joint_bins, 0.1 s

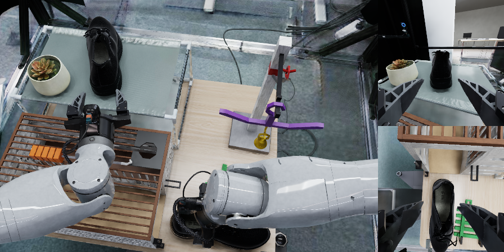R joints -8 -62 -25 -119 76 54 -8, 239 26 139, -1 24 -97, 100 3 0, 78. L joints 64 -19 -24 -120 -63 -15 64, 476 317 268, 94 26 -21, 26 -96 -4, 76. Camera 86 33 928, 45 7 -89, 15 -99 0

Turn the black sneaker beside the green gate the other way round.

128 128 128 128 128 128 128 255 134 121 121 131 133 130 133 255
